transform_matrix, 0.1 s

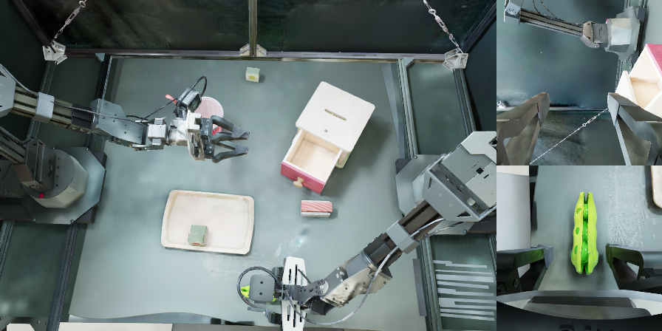R -253 -57 26, 2 51 -86, 100 -6 -1, 56. L 30 8 235, -1 -100 -2, -1 2 -100, 56. Camera -317 -21 955, 38 2 -92, 3 -100 -1
right matrix: 0.060 0.998 0.024 -0.253 0.860 -0.064 0.506 -0.057 0.506 -0.010 -0.862 0.026; gripper: 0.056
left matrix: -1.000 -0.007 -0.010 0.030 0.010 0.016 -1.000 0.008 0.007 -1.000 -0.016 0.235; gripper: 0.056

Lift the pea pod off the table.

right matrix: 0.078 0.996 0.035 -0.248 0.863 -0.085 0.498 -0.055 0.499 -0.009 -0.866 0.020
left matrix: -1.000 -0.007 -0.010 0.030 0.010 0.017 -1.000 0.008 0.007 -1.000 -0.017 0.235
